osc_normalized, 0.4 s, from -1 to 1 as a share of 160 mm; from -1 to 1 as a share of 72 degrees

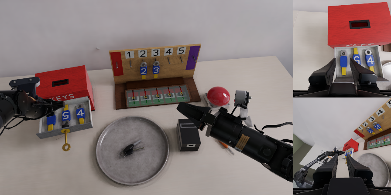R 285 -102 287, 67 74 -5, 36 -39 -85, 25. L 436 324 126, 48 6 -87, 11 -99 -1, 42. Camera 14 24 698, 61 -7 -79, -12 -99 0

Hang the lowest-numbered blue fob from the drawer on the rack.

[0.000, 0.000, 0.000, 0.000, 0.000, 0.000, 0.49, -0.001, -0.003, 0.000, 0.000, 0.000, 0.000, 0.16]
